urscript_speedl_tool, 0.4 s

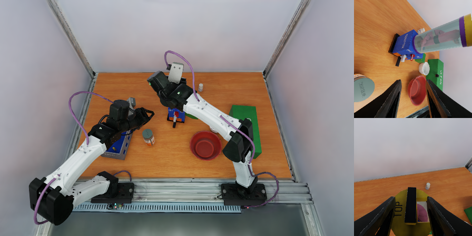R -9 643 576, 17 41 89, 98 2 -20, 44. L -135 732 444, 55 56 62, 66 -75 9, 37. Camera 966, -1 86 51, 100 1 0

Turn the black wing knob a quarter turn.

speedl(in_tool([-0.001, 0.003, 0.004, 0.00, 0.00, 0.00]), a=5) # right
rq_move(133) # right
speedl(in_tool([0.000, 0.000, 0.000, 0.00, 0.00, 0.00]), a=5) # left
rq_move(151) # left
